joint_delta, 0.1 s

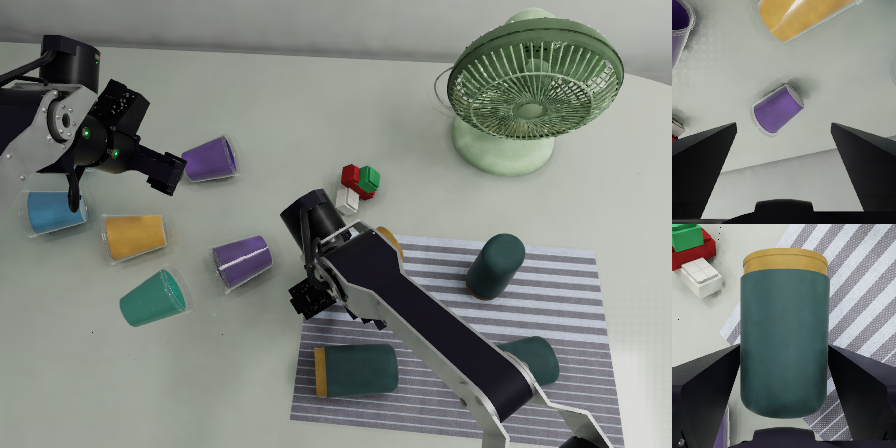R joints 38 133 104 -41 18 -91, 441 -6 69, 44 -4 -90, -73 -60 -33, 67. L joints 2 129 117 -52 7 22, 540 291 152, 43 -11 -89, 35 94 5, 87. Camera 146 -9 744, 47 5 -88, 9 -100 0

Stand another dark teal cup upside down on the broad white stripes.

R478424374642436675459 L500500500500500500501
